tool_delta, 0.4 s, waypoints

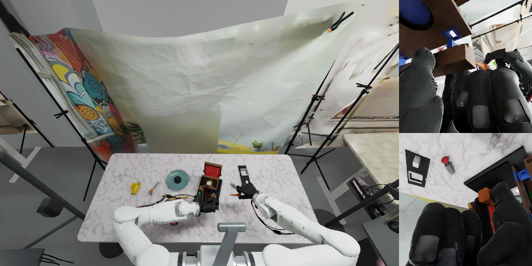R 264 1121 511, -64 77 -1, 4 2 -100, 14, tips 21 -138 206, 33 -144 183, 12 -122 113, 25 -126 115, 25 -115 98. L 97 1145 493, 21 51 84, 97 -4 -23, 32, tips -16 145 192, -5 178 196, -9 130 109, -4 127 98, 8 126 85. Camera 1320, 0 73 69, 100 -1 0

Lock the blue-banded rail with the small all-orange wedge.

R501500500500500500486t500500500i500499501r500500500l500500500 L503501506501500499469t500500500i500500500
